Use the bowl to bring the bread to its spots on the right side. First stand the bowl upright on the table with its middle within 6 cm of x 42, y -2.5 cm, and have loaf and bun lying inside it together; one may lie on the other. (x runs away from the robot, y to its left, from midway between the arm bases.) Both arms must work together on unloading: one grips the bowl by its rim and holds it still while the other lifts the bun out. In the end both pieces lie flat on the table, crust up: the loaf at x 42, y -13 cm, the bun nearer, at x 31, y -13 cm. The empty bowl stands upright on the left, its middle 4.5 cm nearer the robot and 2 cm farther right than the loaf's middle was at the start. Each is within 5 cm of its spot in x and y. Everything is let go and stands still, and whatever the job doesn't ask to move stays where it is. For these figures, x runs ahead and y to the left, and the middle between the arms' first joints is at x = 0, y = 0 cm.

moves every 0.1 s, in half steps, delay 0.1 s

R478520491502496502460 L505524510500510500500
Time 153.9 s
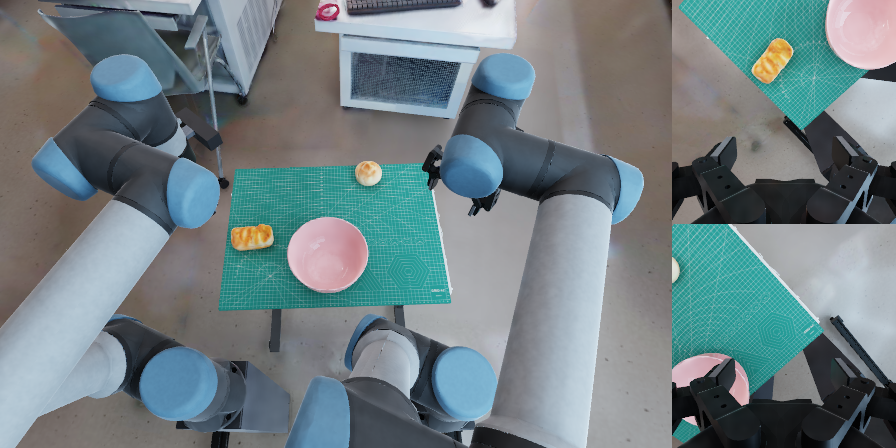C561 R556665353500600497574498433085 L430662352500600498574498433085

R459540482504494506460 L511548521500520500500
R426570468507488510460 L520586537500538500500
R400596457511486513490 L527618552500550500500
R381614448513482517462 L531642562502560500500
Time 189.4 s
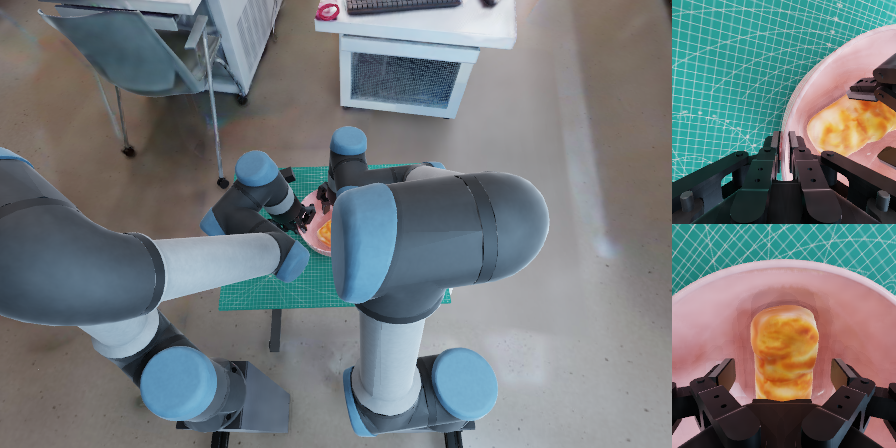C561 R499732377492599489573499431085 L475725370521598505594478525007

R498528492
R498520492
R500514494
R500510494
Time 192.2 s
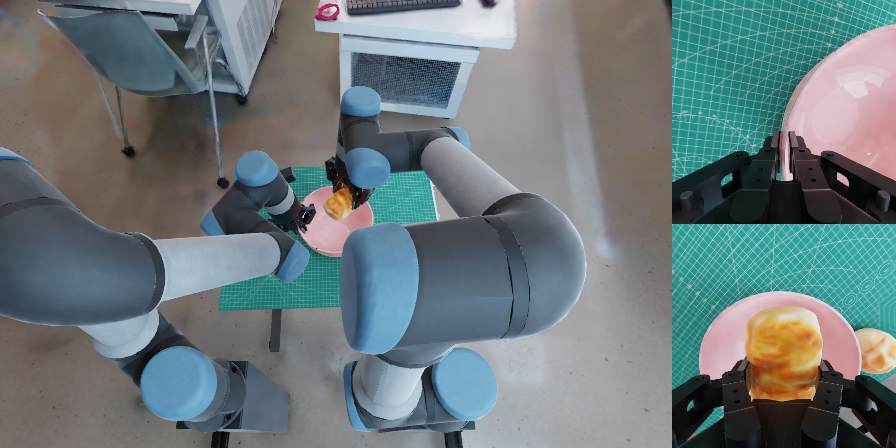C561 R504708382491599489573499432050 L475725370521598505594478525007

hold
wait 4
L490482497
L478466493
R528502493500520500490 L439466483
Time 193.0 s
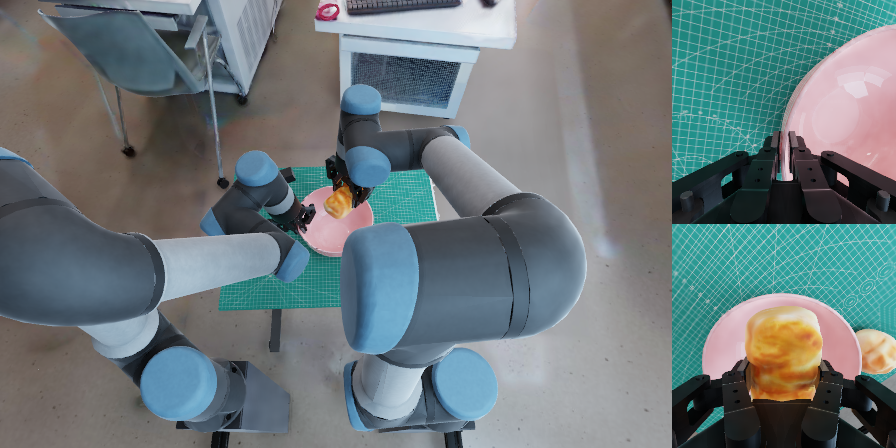C561 R504707382491599490573500432050 L475725370521598505594478525007

R555502489500538500490 L403472475
R593502481500564500490 L372482465
R621502476500584500490 L352490458
R630526473500596500490 L340494453
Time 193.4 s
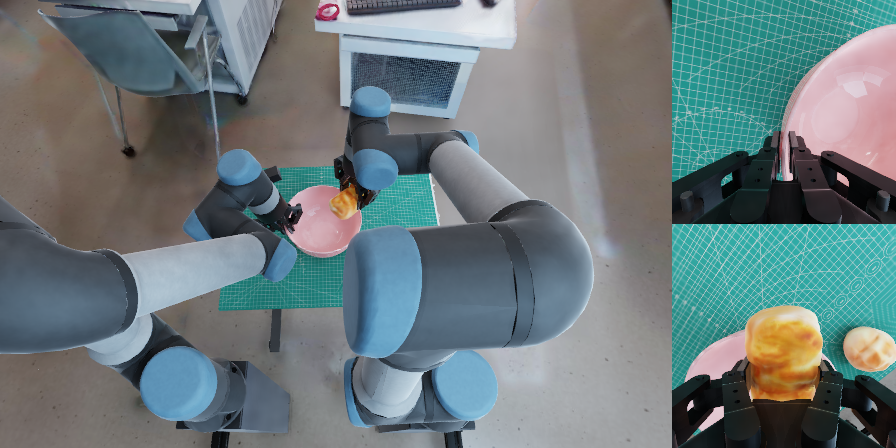C561 R510707381489599491563500422050 L465721367521598505594478525007

R628552473500604500490 L334496451
R589594477500594500490 L332498451
R553628483500580500490 L330498451
R521642487500556500490 L340500451
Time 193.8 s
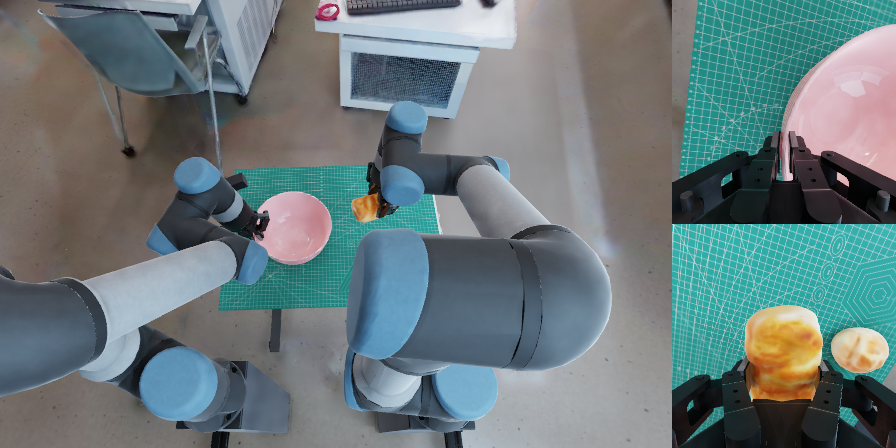C561 R524712379487599496528500404050 L445721362521598505594478525007

R500648492500534500490 L350500454
R492628494500518500490 L380508462
R490608493500510500490 L406516469
R490580493 L437522479
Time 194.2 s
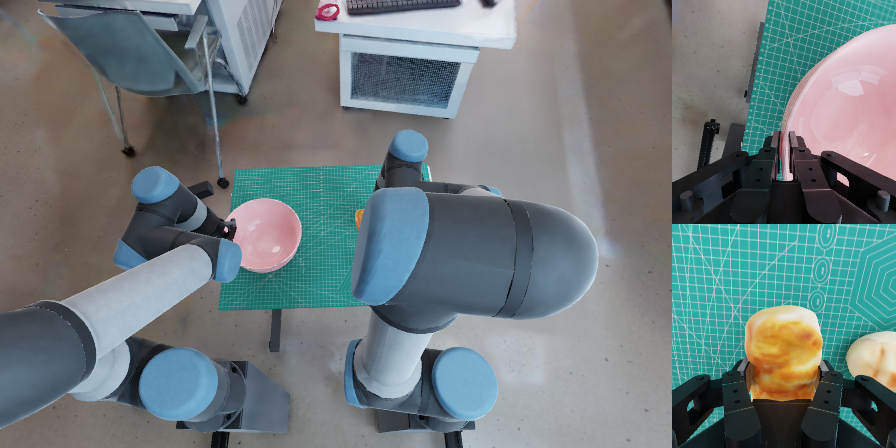C561 R526729378486599499510500400050 L428721357521598505594478525007

R492560494 L461524486
R494542494498500500526 L478522493
R496530496498500500526 L488518495
R496520496498500500526 L494512498500500500529
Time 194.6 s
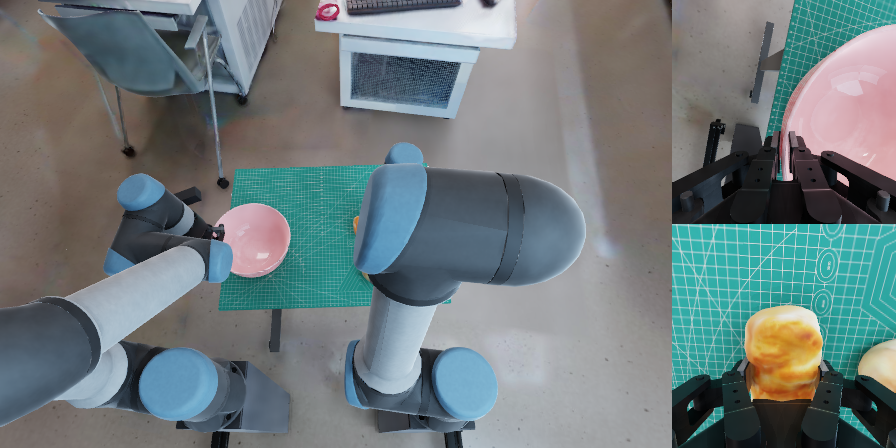C561 R525736378486599499508500400050 L422724355521598506594478525007

R498514496498500500526 L498508498500498500529
R498510496500500500525 L498506498500498500529
R498508496500500500509 L498504498500498500529
R498506496 L498502498500500500519
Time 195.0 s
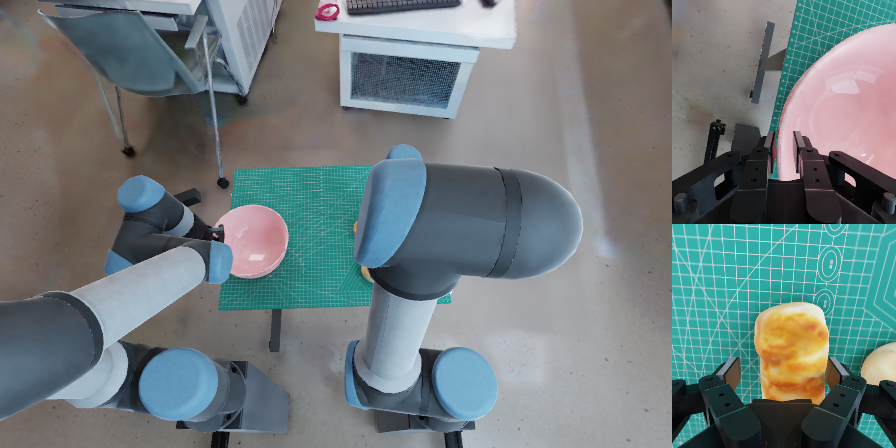C561 R525738378486599499508500400076 L421725355521598506594478525024

R498506496 L500502498500500500505
R500504498
hold
hold
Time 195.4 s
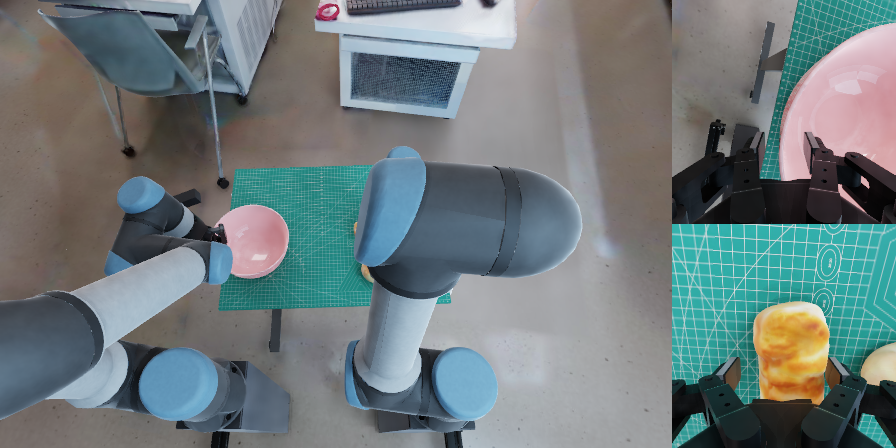C561 R524738377486599499508500400076 L421725355521598506594478525036

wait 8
R504472500 L494476500
R508446502 L490454497
R514402503500500500509 L482416497500500500540
R518368503500500500509 L474384495500500500540
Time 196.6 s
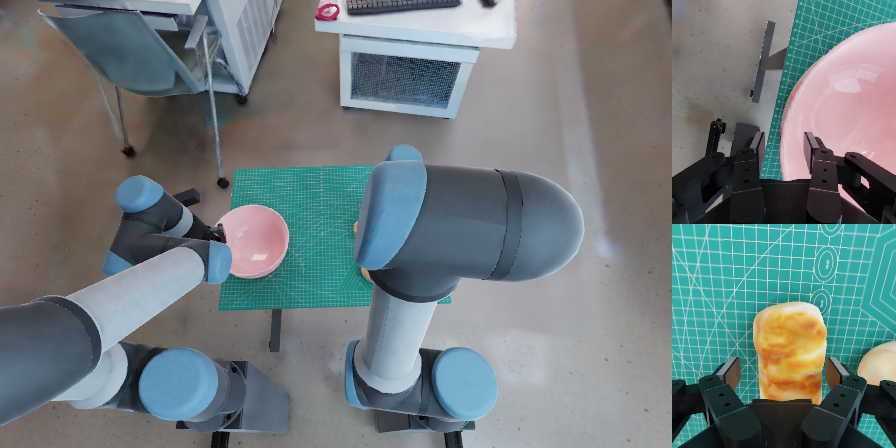C561 R525736377486599499508500400076 L421723354521598505594479525036

R520356503500500500509 L472376495500500500540
R520354501500500500509 L472376495500500500540
R516382501 L478398495500500500536
R512408501 L484422497502500500522
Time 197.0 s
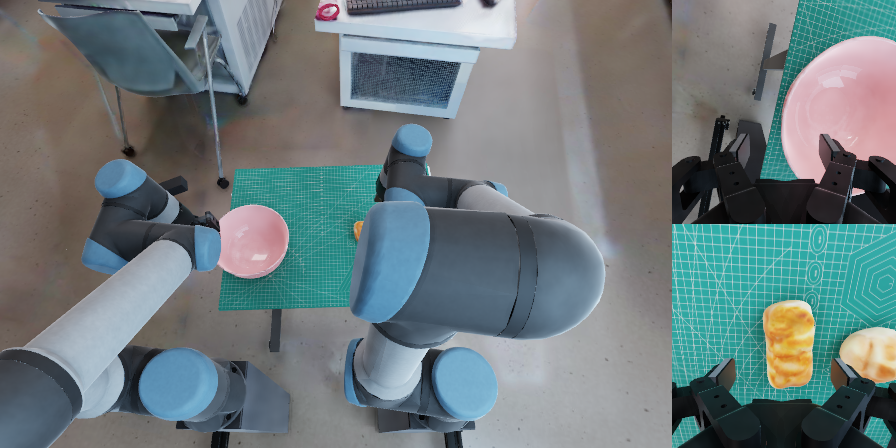C561 R527720377486599498508500400085 L418710354521598505594479525069

R508440500 L490448497502500498510
R504464500 L494468500502500498509
R502480500 L496480500
R500490500 L498488502
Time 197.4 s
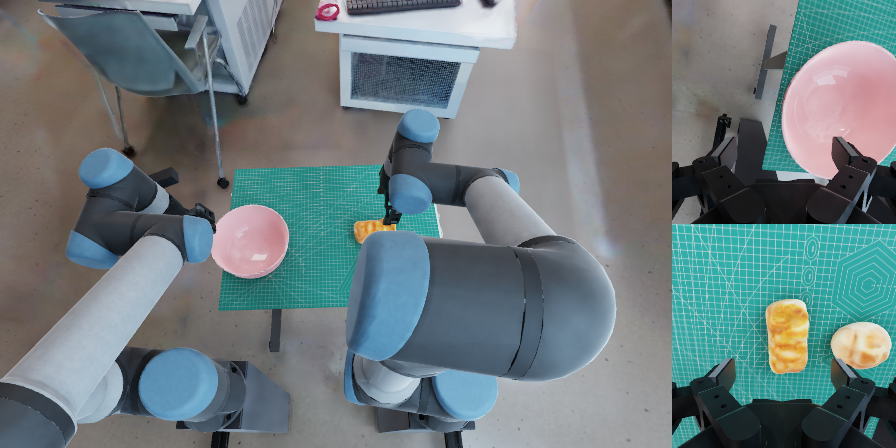C561 R528712377486599498508499400085 L416703353521598505594479525084

R500494500 L498492502
L498494502
L498496502
hold
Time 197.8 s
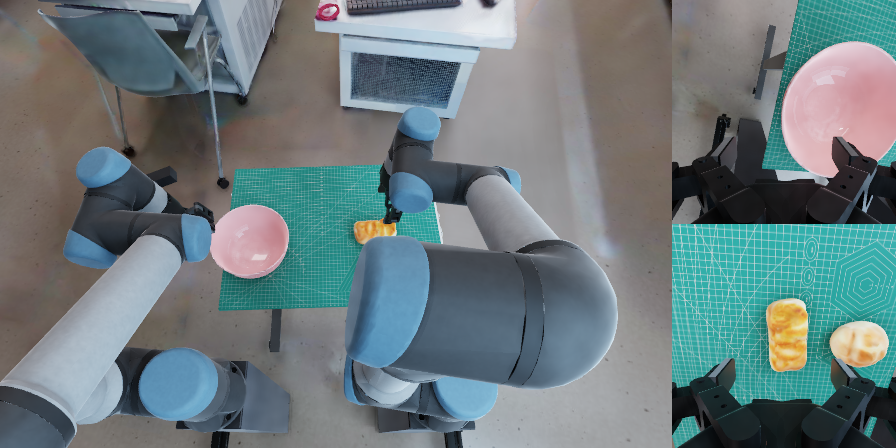C561 R528711377486599499508500400085 L416702353521598505594478525085

hold
hold
hold
hold
